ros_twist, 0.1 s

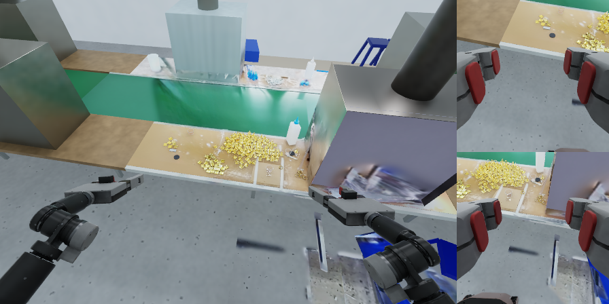R 543 -394 282, 76 3 -65, 1 -100 -3, 106. L 607 421 270, 74 2 -68, 2 -100 0, 105. Base. Camera 80 -2 1023, 67 0 -74, 0 -100 0

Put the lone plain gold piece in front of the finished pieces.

right_twist: {linear: {x: 0.000, y: 0.000, z: 0.000}, angular: {x: 0.00, y: 0.00, z: 0.00}}
right_gripper: {position: 0.106}
left_twist: {linear: {x: 0.000, y: 0.000, z: 0.000}, angular: {x: 0.00, y: 0.00, z: 0.00}}
left_gripper: {position: 0.105}
cmd_vel: {linear: {x: 0.045, y: 0.022}, angular: {z: 0.07}}
